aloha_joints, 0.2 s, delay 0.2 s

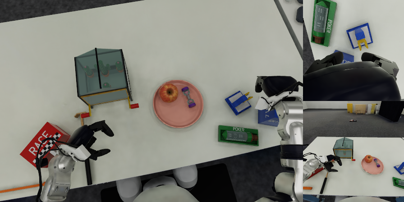R joints -24 -77 26 26 -22 -1 24, 320 -388 141, -1 2 -100, 100 0 -1, 36, tips -20 61 131, -21 103 125, -47 35 52. L joints -9 64 -20 -19 -23 22 -24, 267 132 126, -26 -77 -58, 95 -33 1, 39, tips 21 60 133, 18 102 131, 49 36 55. Camera 181 6 755, 30 -5 -95, -18 -98 0
[-0.166, 1.114, -0.352, -0.339, -0.395, 0.392, -0.418, 0.40, 0.021, 0.060, 0.133, 0.018, 0.102, 0.131, 0.049, 0.036, 0.055, -0.425, -1.345, 0.450, 0.449, -0.379, -0.011, 0.411, 0.37, -0.020, 0.061, 0.131, -0.021, 0.103, 0.125, -0.047, 0.035, 0.052]

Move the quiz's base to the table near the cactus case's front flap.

[-0.166, 1.114, -0.352, -0.339, -0.395, 0.392, -0.418, 0.46, 0.021, 0.060, 0.133, 0.018, 0.102, 0.131, 0.049, 0.036, 0.055, -0.520, -1.283, 0.489, 0.623, -0.390, -0.331, 0.354, 0.44, -0.020, 0.062, 0.131, -0.021, 0.103, 0.125, -0.047, 0.035, 0.052]
